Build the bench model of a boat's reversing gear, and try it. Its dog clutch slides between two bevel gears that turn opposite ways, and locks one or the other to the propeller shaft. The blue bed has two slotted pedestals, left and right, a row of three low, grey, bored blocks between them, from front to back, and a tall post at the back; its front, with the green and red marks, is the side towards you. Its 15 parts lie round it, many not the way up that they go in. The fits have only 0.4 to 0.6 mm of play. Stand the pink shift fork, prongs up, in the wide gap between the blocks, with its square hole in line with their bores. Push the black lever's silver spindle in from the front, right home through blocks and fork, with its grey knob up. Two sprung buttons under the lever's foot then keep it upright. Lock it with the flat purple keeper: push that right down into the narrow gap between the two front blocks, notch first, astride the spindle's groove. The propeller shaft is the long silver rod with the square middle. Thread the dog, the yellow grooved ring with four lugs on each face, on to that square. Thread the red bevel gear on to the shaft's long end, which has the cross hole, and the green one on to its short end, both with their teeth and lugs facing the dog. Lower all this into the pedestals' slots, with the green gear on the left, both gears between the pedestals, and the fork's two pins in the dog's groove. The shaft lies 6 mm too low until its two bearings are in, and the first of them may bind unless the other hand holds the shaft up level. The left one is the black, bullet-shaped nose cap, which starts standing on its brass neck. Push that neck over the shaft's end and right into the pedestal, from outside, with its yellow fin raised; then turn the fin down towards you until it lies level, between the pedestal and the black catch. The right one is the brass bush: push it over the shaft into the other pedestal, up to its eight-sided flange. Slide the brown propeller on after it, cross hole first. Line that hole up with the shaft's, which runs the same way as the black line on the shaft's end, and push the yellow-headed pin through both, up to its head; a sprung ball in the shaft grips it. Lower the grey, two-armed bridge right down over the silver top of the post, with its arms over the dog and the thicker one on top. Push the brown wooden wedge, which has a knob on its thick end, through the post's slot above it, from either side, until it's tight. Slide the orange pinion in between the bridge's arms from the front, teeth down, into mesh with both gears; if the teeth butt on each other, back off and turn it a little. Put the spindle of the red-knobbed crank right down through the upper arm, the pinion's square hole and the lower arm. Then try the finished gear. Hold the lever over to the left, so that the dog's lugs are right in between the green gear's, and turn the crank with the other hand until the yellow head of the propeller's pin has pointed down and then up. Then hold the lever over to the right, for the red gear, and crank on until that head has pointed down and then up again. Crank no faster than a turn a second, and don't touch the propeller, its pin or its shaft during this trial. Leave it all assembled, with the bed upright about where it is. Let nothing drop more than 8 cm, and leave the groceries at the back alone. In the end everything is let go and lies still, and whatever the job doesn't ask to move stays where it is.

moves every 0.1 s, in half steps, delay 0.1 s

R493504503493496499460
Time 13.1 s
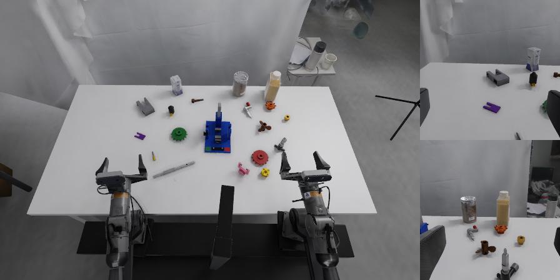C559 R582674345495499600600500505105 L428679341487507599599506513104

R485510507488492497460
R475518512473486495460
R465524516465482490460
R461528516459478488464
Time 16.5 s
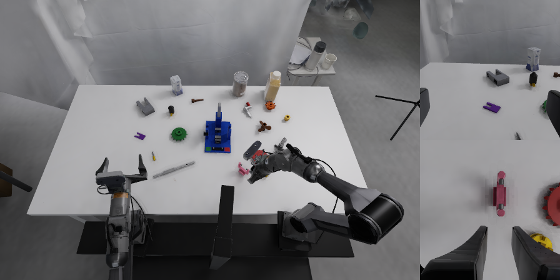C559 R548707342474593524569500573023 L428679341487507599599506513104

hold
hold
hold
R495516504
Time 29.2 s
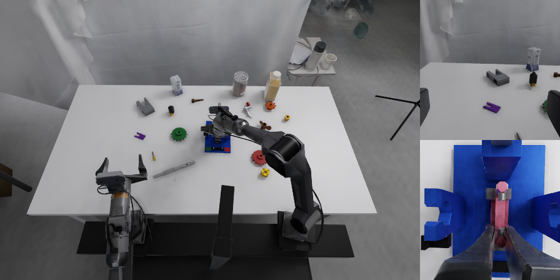C559 R515717391499594535600502499010 L428679341487507599599506513104

R500506496
R500504496
R500504496
R501504497
R501504497
R501504497
R501504497
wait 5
R501502497
R501502497497500499514
R501502497497500499509
R501500497500500500506
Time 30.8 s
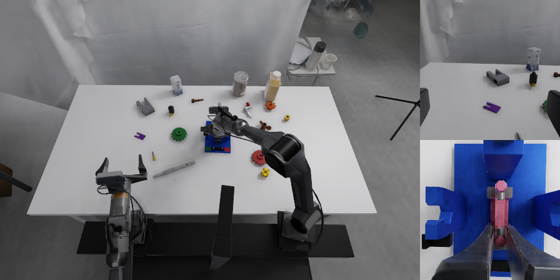C559 R514719390500594533600501498019 L428679341487507599599506513104

R500488504
R499484507
R498482510
R496468500
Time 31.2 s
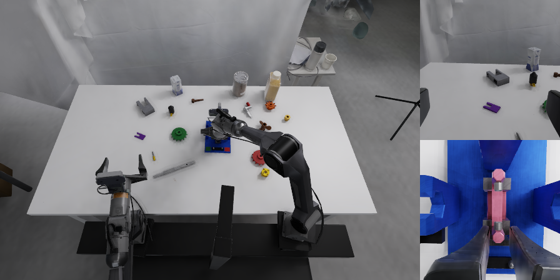C559 R515720389501595533600500498019 L428679341487507599599506513104

R494454492502500504500
R512442492500508504500
R528434494497516508500
R550434499495528513500
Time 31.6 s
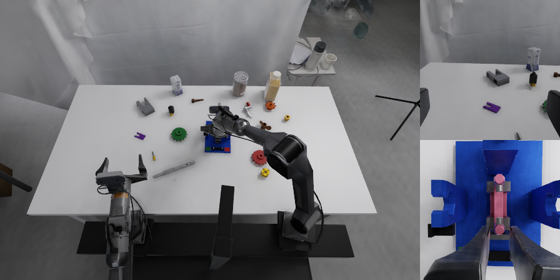C559 R515712388499594533600502496019 L428679341487507599599506513104

R568438504495536518500
R578446506492542521500
R582452502490542520500
R582458495490542520500
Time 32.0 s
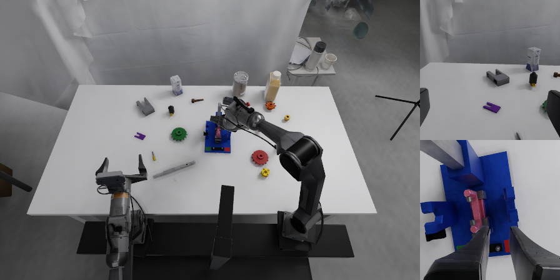C559 R526702390495595532596513475019 L428679341487507599599506513104

R582460491488542521500
R555476490491530515500
R556480487490530516500
R563480484489534518500
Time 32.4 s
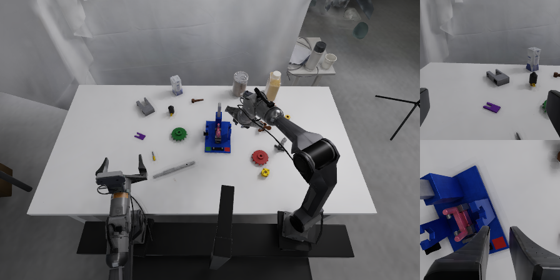C559 R537696389492595530588521456019 L428679341487507599599506513104

R571478478486540522500
R577478476485542525500
R573484473485540525506
R568488471485540525506
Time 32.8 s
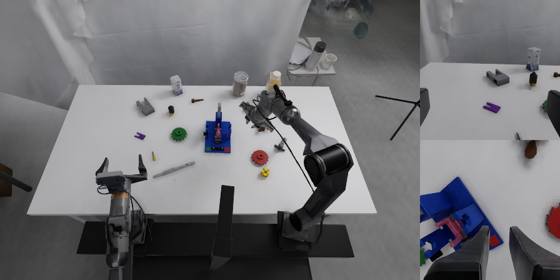C559 R549692387486596526572527436021 L428679341487507599599506513104

R563492469485540525500
R560496468484540527500
R556500470484540527500
R553504471484540527500
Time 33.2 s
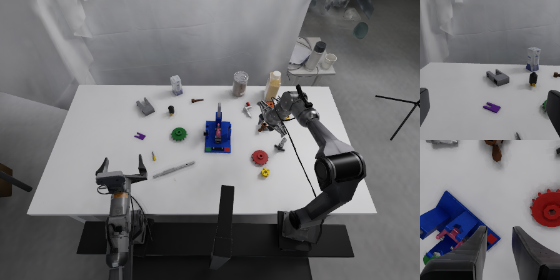C559 R559691383480595523554530421024 L428679341487507599599506513104

R548506471486540526500
R545508473486540526500
R544510475487540528500
R540512477487542528500
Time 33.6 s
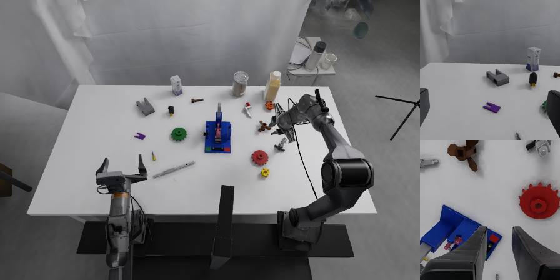C559 R567692380472593522530530409024 L428679341487507599599506513104

R539514480488542527500
R536514483488542527500
R536516488490542527500
R538516491492542526500
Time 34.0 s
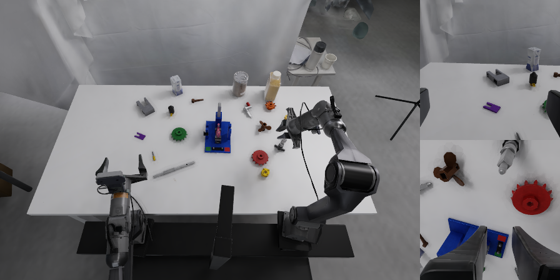C559 R574694376464590523503526403024 L428679341487507599599506513104

R539516493492542526500
R537518494492544526500
R538518496492544526500
R536518497493542523500
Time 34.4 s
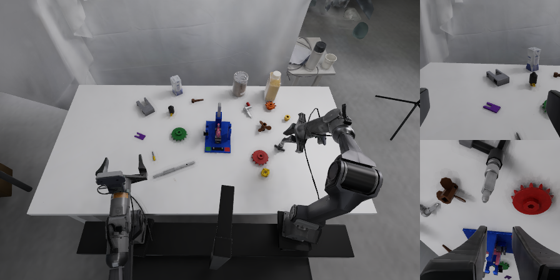C559 R582697375458586529474519405024 L428679341487507599599506513104

R524512500495530518500
R520512500496526515500
R518512501495522513500
R520514500495522513500
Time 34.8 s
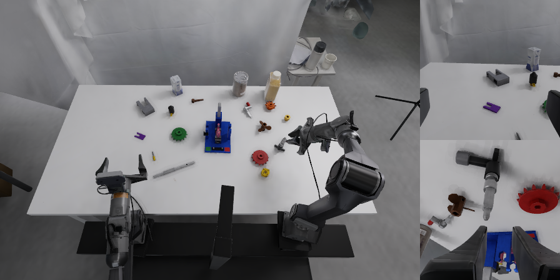C559 R586699375456583533459515410024 L428679341487507599599506513104

R517514499494520511500
R513514499494516511500
R511516499494516511500
R513516499494516511500
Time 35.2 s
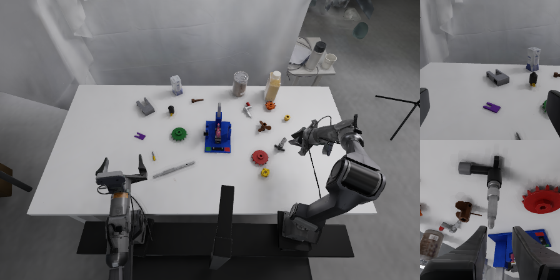C559 R589700375456582536450512414024 L428679341487507599599506513104

R513516499494516511500
R507512501495512509500
R503510501496508506500
R500508500497504503500
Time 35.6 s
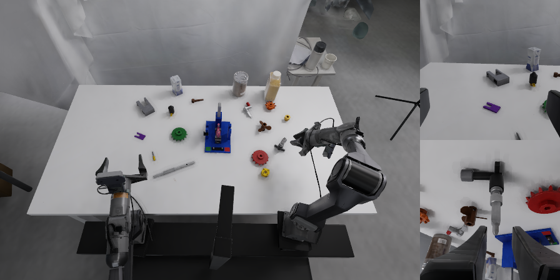C559 R591701375456581539444509417024 L428679341487507599599506513104

R500508500497502503500
R500508500
R499506498497502503500
R499504498
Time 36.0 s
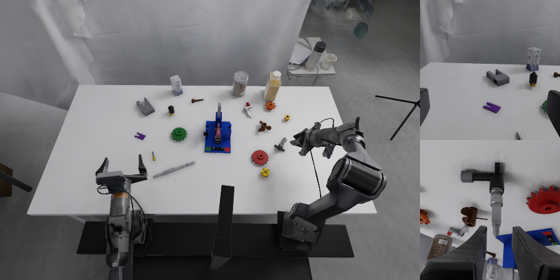C559 R591701375456581538444509418024 L428679341487507599599506513104

R498504501
R498502501
R499502498
hold
